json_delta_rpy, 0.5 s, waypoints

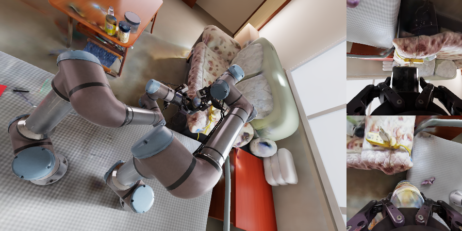R 562 -325 217, 0 0 -100, -99 -15 0, 82. L 560 -311 179, 26 -94 -21, 96 26 0, 88. Camera -6 -12 801, 55 -25 -79, 26 -85 45

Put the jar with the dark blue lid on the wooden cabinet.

{"right": {"position": {"x": -4.5, "y": -114.0, "z": -7.4}, "rotation": {"roll": 0.0, "pitch": -0.2, "yaw": -31.0}, "grip": 0.49}, "left": {"position": {"x": -1.6, "y": 6.0, "z": 5.3}, "rotation": {"roll": -0.1, "pitch": -0.1, "yaw": -0.2}}}
